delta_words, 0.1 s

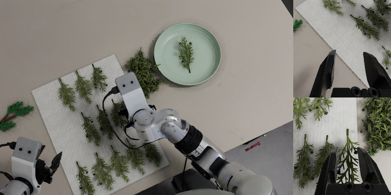R -46 876 260, -29 74 60, 90 0 43, 29. L -236 838 117, 26 67 69, 94 -1 -34, 42. Camera 926, 0 96 29, 100 0 0

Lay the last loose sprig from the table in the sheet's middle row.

R right 1 down 15 tipaway 0 close 29 L right 0 tipaway 0 open 1
